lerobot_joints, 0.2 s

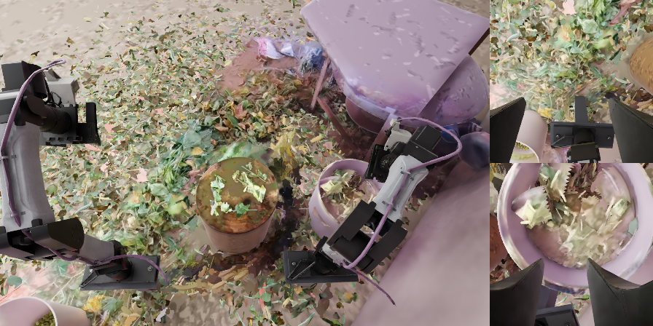R joints -43 75 67 -57 -16 -22, 227 -473 453, 49 -7 -87, -27 -96 -7, 43. L joints 12 85 111 -87 5 9, 274 360 602, 50 2 -87, 2 -100 -1, 87. Camera -162 -48 1218, 50 -3 -86, -3 -100 2
{"right_j1.pos": -42.8, "right_j2.pos": 75.5, "right_j3.pos": 67.0, "right_j4.pos": -56.6, "right_j5.pos": -16.5, "right_j6.pos": -22.5, "right_grip.pos": 50, "left_j1.pos": 12.2, "left_j2.pos": 84.8, "left_j3.pos": 110.8, "left_j4.pos": -86.8, "left_j5.pos": 4.8, "left_j6.pos": 9.5, "left_grip.pos": 100}

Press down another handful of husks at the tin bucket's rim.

{"right_j1.pos": -40.8, "right_j2.pos": 77.1, "right_j3.pos": 65.9, "right_j4.pos": -54.5, "right_j5.pos": -12.2, "right_j6.pos": -8.6, "right_grip.pos": 50, "left_j1.pos": 12.2, "left_j2.pos": 84.8, "left_j3.pos": 110.8, "left_j4.pos": -86.8, "left_j5.pos": 4.8, "left_j6.pos": 9.5, "left_grip.pos": 100}
